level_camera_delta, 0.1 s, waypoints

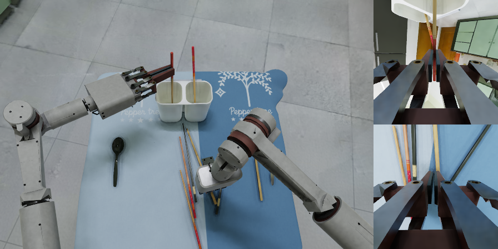R 77 687 113, -1 100 0, 97 1 26, 3. L -33 529 369, 84 13 53, -55 16 82, 4. Camera 718, 3 92 40, 100 -3 0

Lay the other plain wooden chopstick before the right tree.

R507505504500493499516 L500500500500501500496
